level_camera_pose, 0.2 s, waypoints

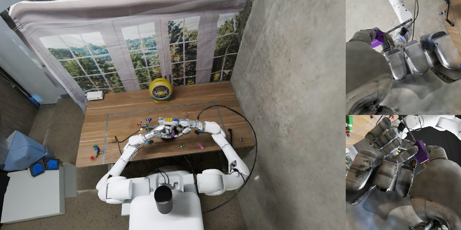R -11 1085 555, -74 39 -55, 66 25 -71, 31, tips -38 -145 238, -36 -185 239, -11 -149 138, 8 -150 135, 27 -154 126. L -18 1099 551, 79 -18 -59, 62 15 77, 11, tips -49 157 229, -49 176 230, -27 152 133, -6 155 129, 17 164 122. Camera 1406, -1 84 55, 100 1 0
R497771389426539445566525429031t500500500i500500500m500500500r500500500l500500500 L496775388579482441562515577011t500500500i500500500m500500500r500500500l500500500

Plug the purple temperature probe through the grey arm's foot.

R501769392426539445566526430034t500499500i500501500 L496775388579482441561515578000
